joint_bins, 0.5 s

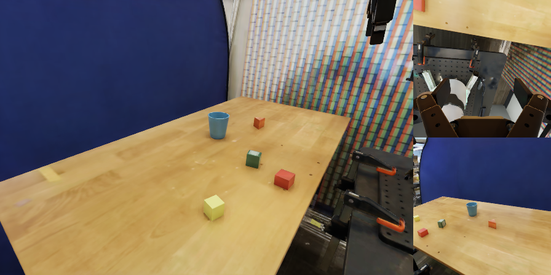R joints -1 -50 2 -157 -11 101 -8, 265 -46 334, -11 -22 -97, 21 -96 20, 88. Camera 230 592 327, 56 -71 -42, -78 -63 3

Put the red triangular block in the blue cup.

127 215 98 150 123 207 86 254
